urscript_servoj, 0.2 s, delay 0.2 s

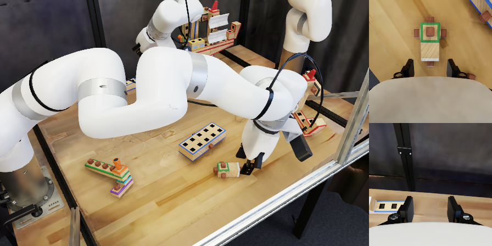R joints -9 22 -3 78 -53 59 -78, 288 -4 171, 70 -4 -71, 3 -100 9, 48. L joints 131 -57 -144 116 -27 83 18, -284 4 41, 14 22 -96, 84 -55 0, 57. Camera -679 499 700, 63 -45 -64, -58 -82 0
servoj([-0.1618, 0.3908, -0.0466, 1.3671, -0.9180, 1.0354, -1.3534]) # right
rq_move(116) # right
servoj([2.2867, -0.9886, -2.5091, 2.0313, -0.4707, 1.4444, 0.3106]) # left
rq_move(92) # left

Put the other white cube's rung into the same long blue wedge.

rq_move(112) # right
servoj([2.2628, -0.9925, -2.5037, 1.9590, -0.4847, 1.3827, 0.3358]) # left
rq_move(101) # left
